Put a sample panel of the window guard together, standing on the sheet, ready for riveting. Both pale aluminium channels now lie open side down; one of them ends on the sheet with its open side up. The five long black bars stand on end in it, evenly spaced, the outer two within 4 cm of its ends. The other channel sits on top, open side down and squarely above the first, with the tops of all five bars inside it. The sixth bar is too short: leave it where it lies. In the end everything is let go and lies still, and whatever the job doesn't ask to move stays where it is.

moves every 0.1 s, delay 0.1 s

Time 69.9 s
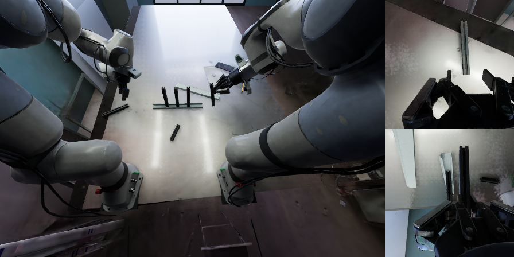C561 R527634385422563496502496400020e563516296 L391655387461589475447501585064e413522308

R458517526503497518490 L490505508498498505500
R469522523502499512490 L491504507499499505500
R479520519502500507490 L493505507499499504500
R485515516502501505490 L494505506499499504500
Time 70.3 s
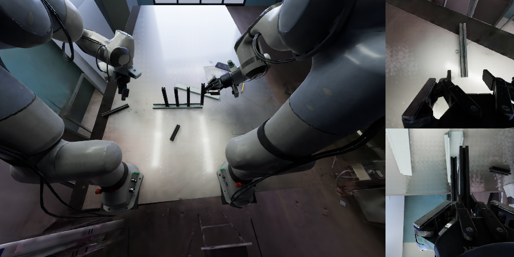C561 R518640389416554494505498400020e563520308 L390655387461588474446501584064e413523310

R489507513502501504490 L496506506499499503500
R491502511503502504490 L497506505
R491498510503502504490 L499504504
R491496509503502504490 L499502502
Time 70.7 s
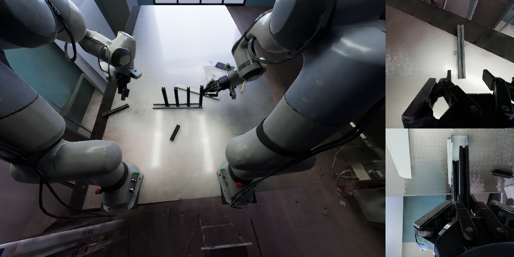C561 R517644390415552493506498400020e563522314 L389656388458587473446500584064e413524312

R492496509502502503490
R492496508502502503490 L500497499
R492496508502502503490 L500497498
R493497507502501503490 L500497498
